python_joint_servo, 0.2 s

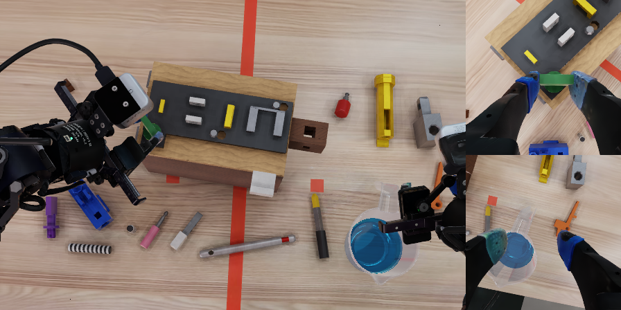R joints -11 33 9 120 34 3 -77, 261 -222 180, 48 7 -87, 22 -98 4, 47. L joints -18 -48 33 98 -46 -24 41, 318 114 168, 45 -53 -72, -78 -63 -2, 28. Camera 128 1 819, 24 1 -97, 6 -100 0
right.servo_j([-0.194, 0.584, 0.153, 2.095, 0.597, 0.049, -1.352])
right.gripper.move(0.047)
left.servo_j([-0.315, -0.832, 0.575, 1.705, -0.805, -0.418, 0.722])
left.gripper.move(0.028)

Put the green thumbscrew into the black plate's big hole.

right.gripper.move(0.048)
left.servo_j([-0.331, -0.828, 0.579, 1.684, -0.814, -0.434, 0.733])
left.gripper.move(0.000)
